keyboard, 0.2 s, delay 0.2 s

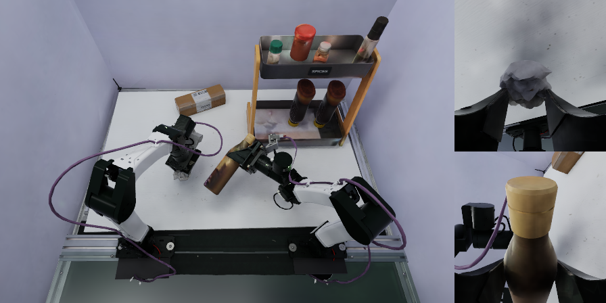R 27 784 444, -76 10 65, 28 94 18, 58. L -168 873 431, 9 98 18, 90 0 -44, 49. Camera 949, 0 86 51, 100 0 0

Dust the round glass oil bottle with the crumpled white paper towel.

R> a3 f2 w4 x40 L> d6 r22 i2 e1 l1 x43
